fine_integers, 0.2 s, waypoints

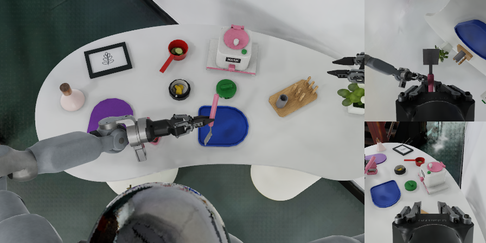R 563 -424 242, 37 68 -64, 88 -48 0, 35. L 429 -86 148, 19 -98 9, 72 7 -69, 14. Camera 2 -20 1143, 39 2 -92, 4 -100 0
56336,-42428,24237,-21551,-12818,-10152,3534,42943,-8610,14762,5299,16598,-16810,1383

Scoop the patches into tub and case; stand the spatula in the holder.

56372,-42478,24186,-21554,-12820,-10153,3598,44494,-12798,16228,1531,17307,-17941,0
